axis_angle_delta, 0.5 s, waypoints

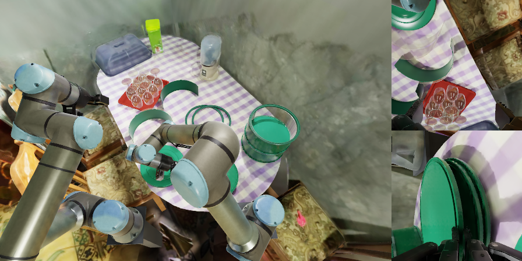R 235 2 62, -11 -84 -53, 8 53 -85, 8. L 377 358 429, 48 -1 -88, -1 100 -1, 88. Camera -164 -33 1039, 55 0 -83, -3 -100 -2

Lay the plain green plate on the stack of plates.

right position: 0.0 0.0 -1.1; rotation: 0.95 0.29 -0.11 1.1; gripper: 0.0
